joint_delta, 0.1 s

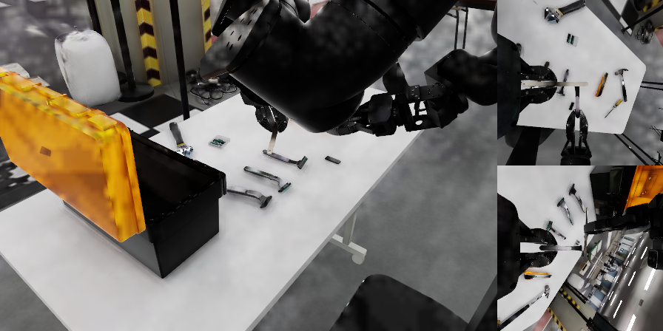R joints 16 -35 51 -108 1 12 -41, 312 -85 114, 91 18 -37, 35 -83 44, 15. L joints -31 33 -53 -109 13 67 -39, 381 34 136, 6 -49 -87, -93 -34 12, 12. Camera -36 663 544, 51 -65 -57, -79 -62 0

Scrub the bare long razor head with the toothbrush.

R500500500500500500500485 L504519496497501490492496
